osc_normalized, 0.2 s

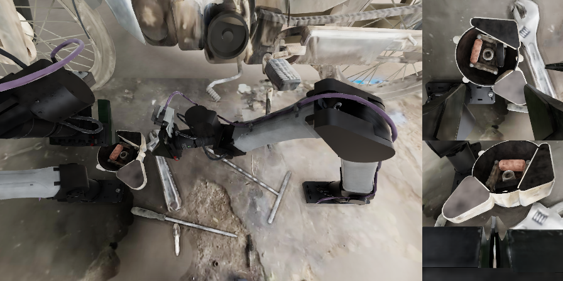R 106 186 107, -6 98 -19, 96 0 -29, 0. L 107 299 201, 51 1 -86, -1 -100 -2, 76. Camera -82 12 568, 45 0 -90, 1 -100 1

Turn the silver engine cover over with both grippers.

[0.002, 0.001, -0.001, 0.000, 0.000, 0.000, 1.00, -0.001, -0.001, -0.003, 0.006, 0.003, 0.002, -0.77]
